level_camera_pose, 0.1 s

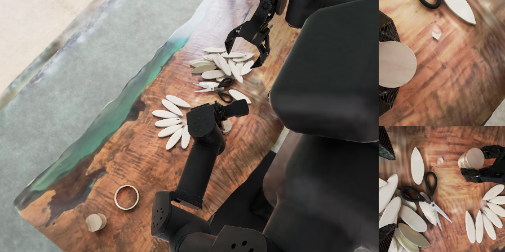R 181 859 481, -25 91 -34, -80 0 60, 95. L 128 978 264, 32 95 7, 22 -1 -98, 57. Camera 985, 0 96 27, 100 0 0
R545715370475591466420500560095 L532744316532595507522499402057

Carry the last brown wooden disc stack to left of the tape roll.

L532744316532595507522499402017
